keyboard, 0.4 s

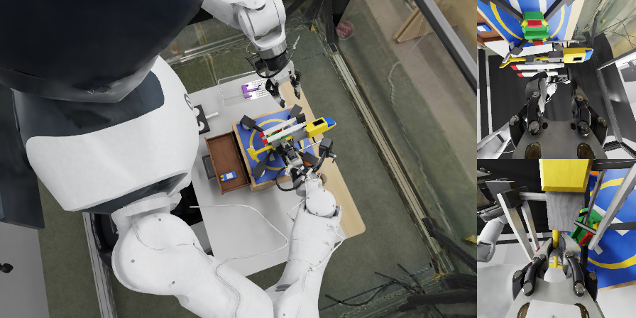R 143 817 283, -32 30 90, 28 94 -21, 12. L 151 715 381, 39 76 -51, 90 -21 38, 42. Camera 1072, 0 96 27, 100 0 0

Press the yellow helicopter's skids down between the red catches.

R> x12 L> d6 r8 s7 k1
